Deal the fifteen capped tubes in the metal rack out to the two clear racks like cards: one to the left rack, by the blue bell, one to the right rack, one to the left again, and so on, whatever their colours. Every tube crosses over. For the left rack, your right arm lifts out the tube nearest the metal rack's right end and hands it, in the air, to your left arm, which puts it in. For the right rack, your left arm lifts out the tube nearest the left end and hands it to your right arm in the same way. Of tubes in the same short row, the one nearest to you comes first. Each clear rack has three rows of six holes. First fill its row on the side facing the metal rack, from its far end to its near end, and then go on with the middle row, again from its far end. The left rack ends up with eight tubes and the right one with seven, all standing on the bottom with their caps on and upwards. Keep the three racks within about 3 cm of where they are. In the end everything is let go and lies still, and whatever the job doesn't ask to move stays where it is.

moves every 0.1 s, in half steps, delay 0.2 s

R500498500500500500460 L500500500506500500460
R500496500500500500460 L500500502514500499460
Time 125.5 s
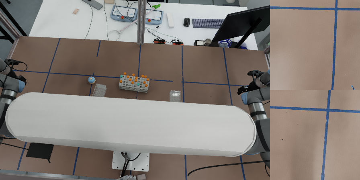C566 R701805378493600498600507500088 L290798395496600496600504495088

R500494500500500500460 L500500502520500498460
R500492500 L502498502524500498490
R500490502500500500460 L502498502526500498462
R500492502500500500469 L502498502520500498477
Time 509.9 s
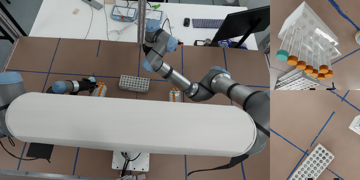C566 R524758422500600500551500414036 L429807399557571541441500581022

hold
hold
hold
hold
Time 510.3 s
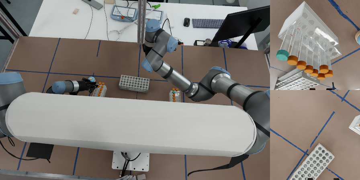C566 R524758422500600500551500414036 L429807399557571541441500581022

hold
hold
hold
hold
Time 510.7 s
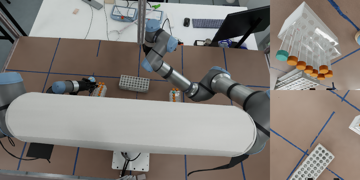C566 R524758422500600500551500414036 L429807399557571541441500581022

done
